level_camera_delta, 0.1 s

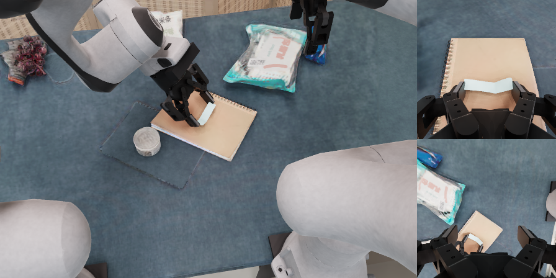R 169 549 562, 0 100 -1, 16 -1 -99, 85. L -17 822 583, 57 76 -30, -46 0 -89, 65. Camera 852, 0 85 52, 100 0 0

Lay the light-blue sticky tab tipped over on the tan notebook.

L500498500500500500460
